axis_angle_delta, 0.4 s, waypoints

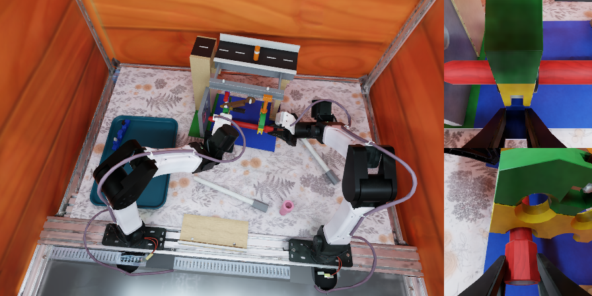R 396 -132 108, 23 85 -47, 96 -13 25, 25. L 379 44 99, 83 -10 -55, -13 -99 0, 18. Camera -135 19 940, 47 2 -88, 8 -100 2

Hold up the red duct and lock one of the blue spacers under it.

right position: 0.2 -0.1 0.0; rotation: -0.98 -0.13 -0.18 1.1; gripper: 0.0
left position: 0.2 -0.2 -0.9; rotation: -0.16 -0.99 0.03 6.9; gripper: 0.0
